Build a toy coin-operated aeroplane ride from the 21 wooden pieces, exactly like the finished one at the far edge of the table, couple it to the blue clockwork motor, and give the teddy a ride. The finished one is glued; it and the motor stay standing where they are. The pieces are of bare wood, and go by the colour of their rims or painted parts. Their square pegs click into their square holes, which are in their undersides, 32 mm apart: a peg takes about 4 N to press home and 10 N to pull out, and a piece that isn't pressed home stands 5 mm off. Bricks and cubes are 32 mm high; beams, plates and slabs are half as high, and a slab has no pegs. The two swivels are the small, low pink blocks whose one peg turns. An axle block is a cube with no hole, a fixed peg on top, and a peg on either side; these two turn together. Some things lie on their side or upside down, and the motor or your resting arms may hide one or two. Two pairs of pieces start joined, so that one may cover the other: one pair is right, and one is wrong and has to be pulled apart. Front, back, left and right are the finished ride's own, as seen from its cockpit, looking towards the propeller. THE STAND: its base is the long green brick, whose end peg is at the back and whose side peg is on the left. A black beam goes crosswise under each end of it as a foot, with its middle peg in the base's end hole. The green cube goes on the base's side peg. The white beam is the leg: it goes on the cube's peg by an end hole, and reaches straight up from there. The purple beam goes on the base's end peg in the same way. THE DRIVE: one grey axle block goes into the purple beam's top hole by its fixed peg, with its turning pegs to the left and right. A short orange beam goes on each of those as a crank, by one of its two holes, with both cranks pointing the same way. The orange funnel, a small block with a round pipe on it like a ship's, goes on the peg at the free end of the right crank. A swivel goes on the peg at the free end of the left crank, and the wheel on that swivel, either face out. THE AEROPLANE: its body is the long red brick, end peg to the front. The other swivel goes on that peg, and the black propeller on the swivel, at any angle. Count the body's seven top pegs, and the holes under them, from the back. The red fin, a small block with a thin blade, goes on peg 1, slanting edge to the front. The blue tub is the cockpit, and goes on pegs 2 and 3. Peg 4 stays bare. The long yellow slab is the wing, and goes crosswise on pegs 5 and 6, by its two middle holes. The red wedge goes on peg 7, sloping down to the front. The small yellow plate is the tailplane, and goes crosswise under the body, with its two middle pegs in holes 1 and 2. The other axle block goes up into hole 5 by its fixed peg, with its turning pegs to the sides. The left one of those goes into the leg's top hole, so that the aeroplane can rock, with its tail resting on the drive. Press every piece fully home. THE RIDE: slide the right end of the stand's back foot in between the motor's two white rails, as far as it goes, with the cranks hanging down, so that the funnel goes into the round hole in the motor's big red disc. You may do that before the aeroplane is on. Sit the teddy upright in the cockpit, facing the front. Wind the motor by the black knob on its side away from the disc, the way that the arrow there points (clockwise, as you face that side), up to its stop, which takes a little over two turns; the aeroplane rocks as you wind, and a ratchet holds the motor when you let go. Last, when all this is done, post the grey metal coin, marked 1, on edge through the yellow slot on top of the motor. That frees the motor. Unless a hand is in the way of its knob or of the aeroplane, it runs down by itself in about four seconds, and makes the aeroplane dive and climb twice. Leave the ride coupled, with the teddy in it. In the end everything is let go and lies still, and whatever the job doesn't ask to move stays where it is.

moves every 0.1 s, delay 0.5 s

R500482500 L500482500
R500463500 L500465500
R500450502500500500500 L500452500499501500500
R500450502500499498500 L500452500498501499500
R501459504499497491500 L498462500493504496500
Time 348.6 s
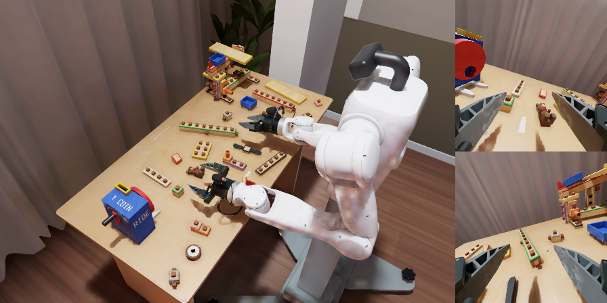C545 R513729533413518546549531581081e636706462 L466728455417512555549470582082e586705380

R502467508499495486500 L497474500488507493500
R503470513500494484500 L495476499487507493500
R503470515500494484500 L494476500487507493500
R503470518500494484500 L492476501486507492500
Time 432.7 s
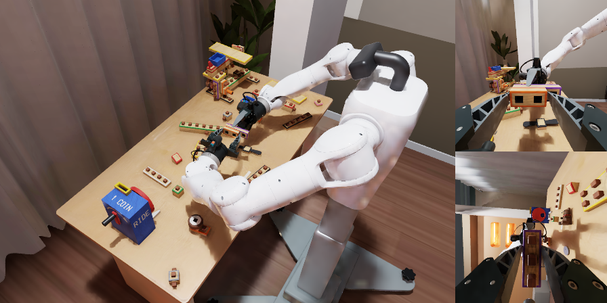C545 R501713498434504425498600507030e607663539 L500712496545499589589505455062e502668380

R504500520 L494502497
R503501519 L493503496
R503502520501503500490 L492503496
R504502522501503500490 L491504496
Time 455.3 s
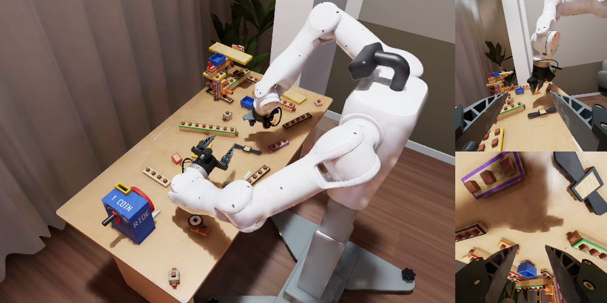C545 R530740535494591541404507472048e580620529 L493715486553493585584517449076e506677384

R491501473495475498500
R492501475496476498500
R493501481497481499500
R495500486497486499500e500502500
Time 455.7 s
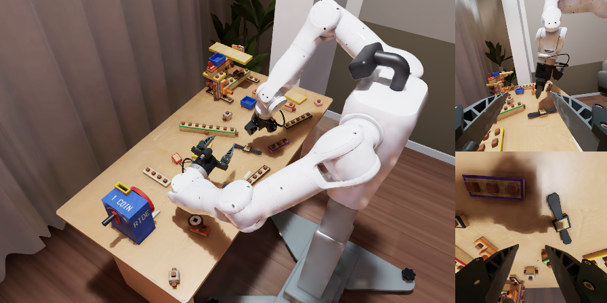C545 R525741523482594529423505436048e579617527 L493715486553493585584517449076e506677384

R497500494499493499500e501502502
R498500498
hold
hold
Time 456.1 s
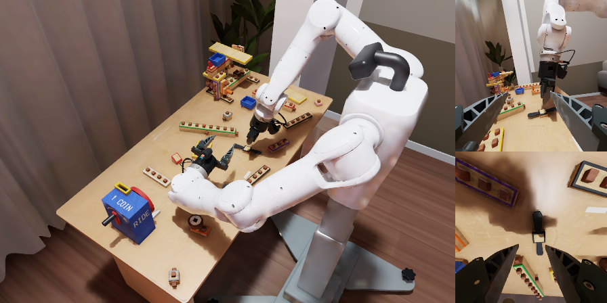C545 R521741512477596515450501413048e577615525 L493715486553493585584517449076e506677384

hold
R498510501
R495520501
R495523501
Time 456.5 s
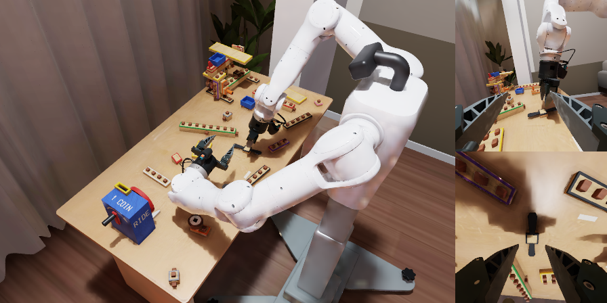C545 R520741509476597511459500409048e577616525 L493715486553493585584517449076e506677384

R497521501
R498516502
R499513501
R499508501
R500504500
R500502500500500500460
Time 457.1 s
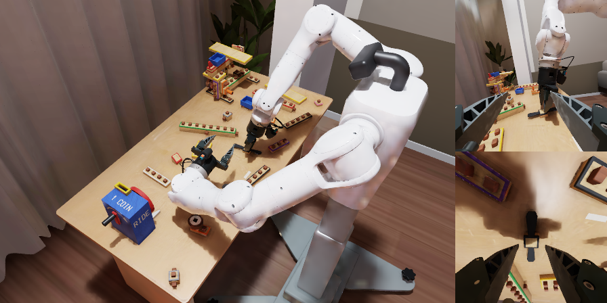C545 R518748510476597511459500409048e574621525 L493715486553493585584517449076e506677384

R500501500500500500460
R500501500500500500464
R500500500500500500470
R500500500500500500470
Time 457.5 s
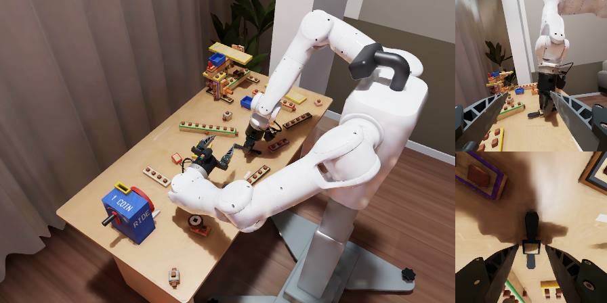C545 R517752510477597511458500409048e573624524 L493715486553493585584517449076e506677384

R500500500500500500470
hold
hold
hold
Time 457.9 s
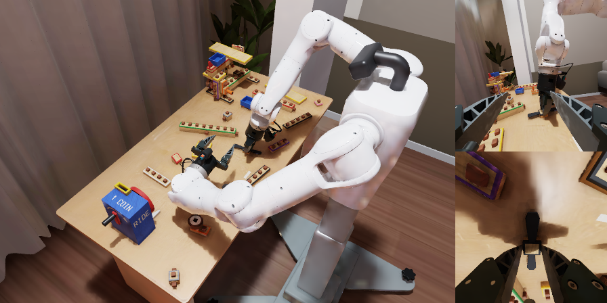C545 R517752510477597511458500409030e573624524 L493715486553493585584517449076e506677384

hold
R501489500
R500477500
R508464508500503500490
R515458515500507501490
R531467529500509501490
R542478538501510500490
R550490543500512499490
R549495542500512500490e553496524
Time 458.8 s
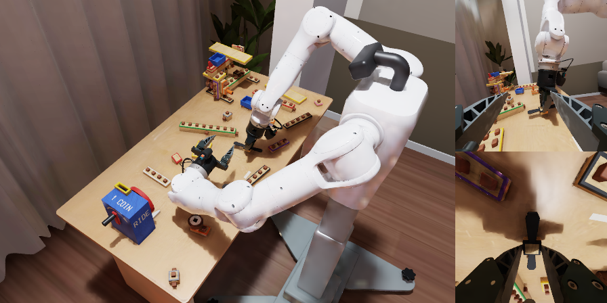C545 R518747510477597511458500409030e575620525 L493715486553493585584517449076e506677384

R550498543500512501490e556500522
R551499541499512501490
R550499541499512500490
R550499541500511500490
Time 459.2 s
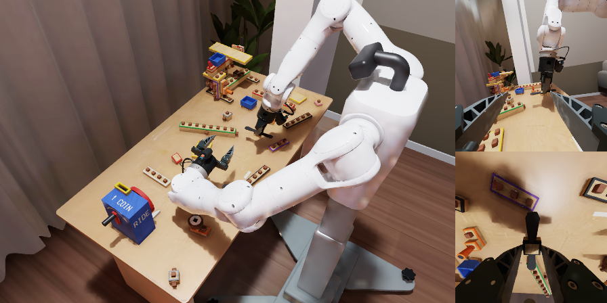C545 R532736521479597514447501415030e589610531 L493715486553493585584517449076e506677384

R549498541500511500490
R550499541499512500490
R548498542500512501490e550503497
R549498543501512501490e544501495
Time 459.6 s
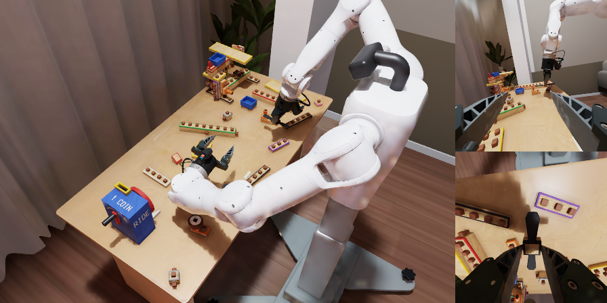C545 R552735538481597517434501424030e609609538 L493715486553493585584517449076e506677384

R548498542500512501490
R548498543500511501490
R548498544501511501490
R550498544501512500490e505492495
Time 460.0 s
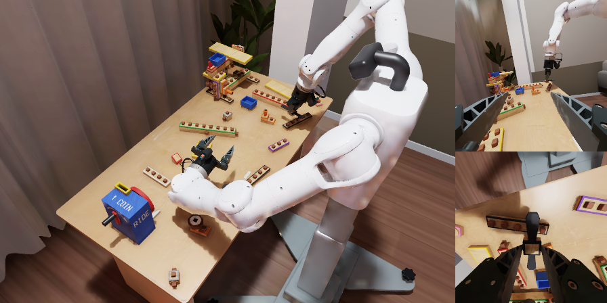C545 R572735555485597520424501435030e627608539 L493715486553493585584517449076e506677384

R549500543501511499490e499495498
R549501542501510498490
R541507533500509499490
R533511526500507500490
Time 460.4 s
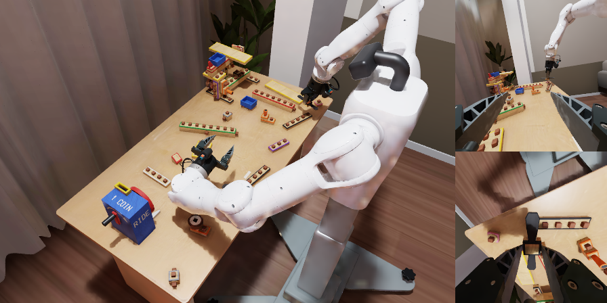C545 R592735571487597522415500448030e640607537 L493715486553493585584517449076e506677384

R521515515500505500490e500513506
R515517509500504499490e498514506
R507511503
R502504501
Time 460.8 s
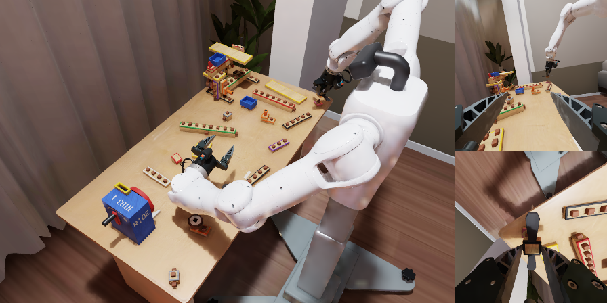C545 R610735587490597524408501461030e642607536 L493715486553493585584517449076e506677384

hold
hold
hold
hold
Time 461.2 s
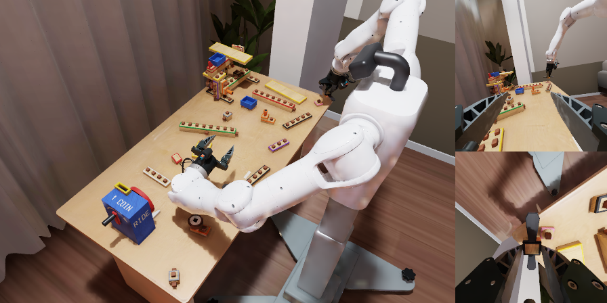C545 R619740593492597525406501467030e642611538 L493715486553493585584517449076e506677384

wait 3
R491503496
R482505492499498500490
R476506489499497501490
R478506489
R487506493
R495506497
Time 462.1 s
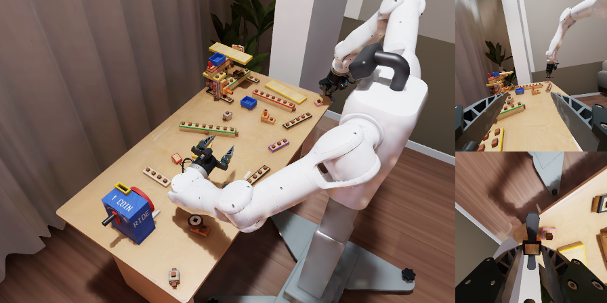C545 R618741594493597525405501467030e642612538 L493715486553493585584517449076e506677384

R500504499
hold
hold
hold
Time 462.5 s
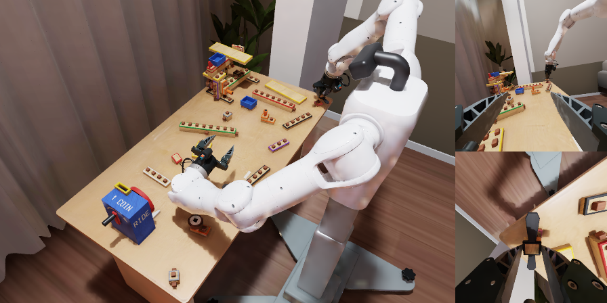C545 R610743590492597524406501465030e642614539 L493715486553493585584517449076e506677384

hold
R502501501
R503501501
R502501501
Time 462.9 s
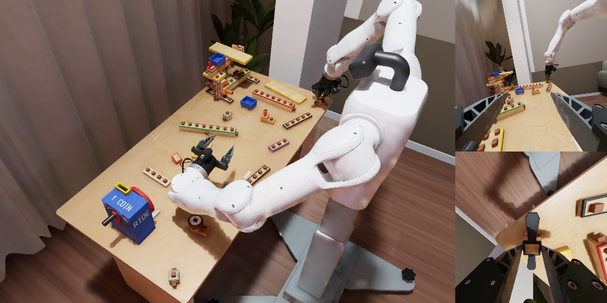C545 R610744590491597524406500465030e642615539 L493715486553493585584517449076e506677384

R501502500
R501503500
R500502500
R499502500
R500503500
R500504500
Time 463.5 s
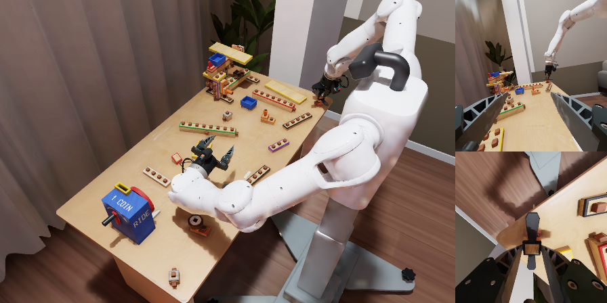C545 R610745590492597524406501465030e642616539 L493715486553493585584517449076e506677384

R500505499
R502505498
R503504497
R503504496
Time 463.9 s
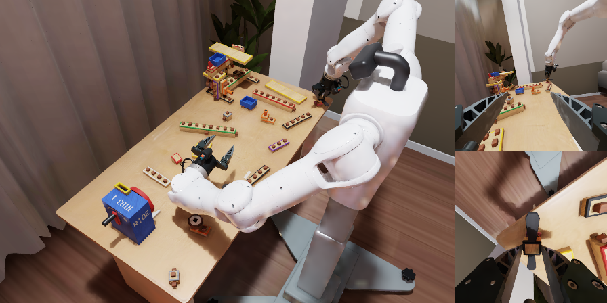C545 R610745590492597524406501465030e642616540 L493715486553493585584517449076e506677384

R503504496
R503504496
R503504495
R503503495
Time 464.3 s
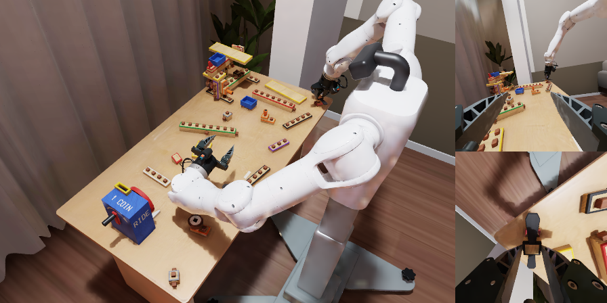C545 R609745592491596525406501465030e642617540 L493715486553493585584517449076e506677384

R503503495
R503504495
R503504495
R503503495
R503503495
R503504495
R503501496
R503499496
R503496496
R501493497
R499494499
R499497500
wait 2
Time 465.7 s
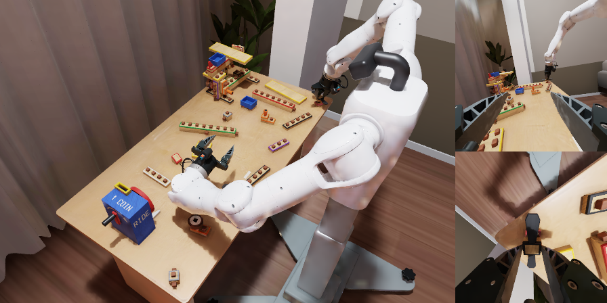C545 R610745591491597525406501465030e642617540 L493715486553493585584517449076e506677384

R489498495
R478495491
R474494490
R478495491
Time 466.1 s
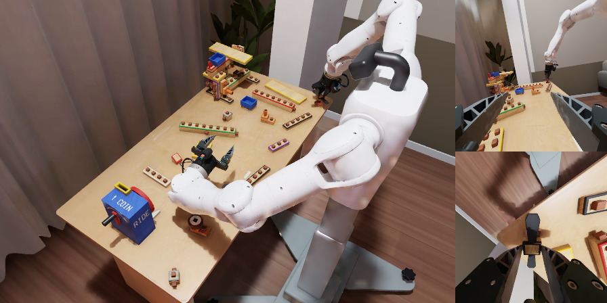C545 R610744591492597524406501465030e642615539 L493715486553493585584517449076e506677384

R488498495
R495499498
hold
hold
R502500498500492501490
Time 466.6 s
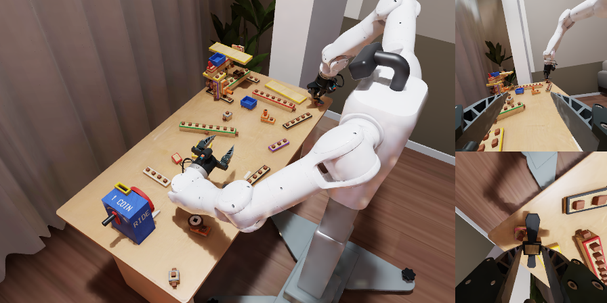C545 R603742588492597524406500465030e640614540 L493715486553493585584517449076e506677384

R504500496500484501490
R508500494501478501490
R508499494501475501490
R509499493501474501490
R509498494501475501490
